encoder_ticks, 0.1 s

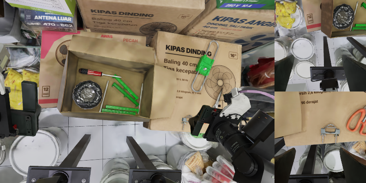R joints -23 75 70 -58 -10 -16, 265 -280 183, 47 0 -88, -7 -100 -4, 82. L joints 10 85 110 -87 4 11, 274 232 313, 47 1 -88, -2 -100 -3, 87. Camera 292 37 701, 10 -16 -98, 9 -98 17
1791,2902,2842,1385,1931,1868,82,2164,3016,3305,1054,2096,2169,87

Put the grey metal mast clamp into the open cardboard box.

1758,2884,2770,1450,1902,1838,81,2164,3016,3305,1054,2096,2169,87
